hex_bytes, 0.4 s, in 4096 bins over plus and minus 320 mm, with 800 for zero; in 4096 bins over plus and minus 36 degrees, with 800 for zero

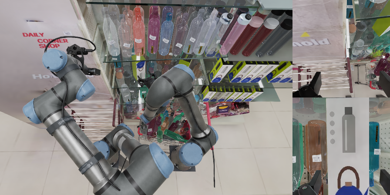R -11 950 700, -47 18 86, -88 0 -48, 87. L -299 659 486, 1 88 48, 100 1 -4, 88. Camera 1081, 1 89 46, 100 -1 0

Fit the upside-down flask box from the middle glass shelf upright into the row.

80E7F68538237FD800006800800800800800800000
